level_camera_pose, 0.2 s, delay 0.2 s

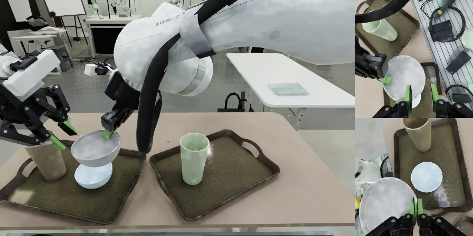R -181 319 420, -55 83 -3, 27 21 94, 7. L -230 256 318, 43 90 9, -26 22 -94, 35. Camera 545, 0 54 84, 100 0 0
R455580355445583497527521594007 L442564330543590509474522406035

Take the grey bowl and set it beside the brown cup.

R455580355445583497527521594000 L445573330543590509474522406035
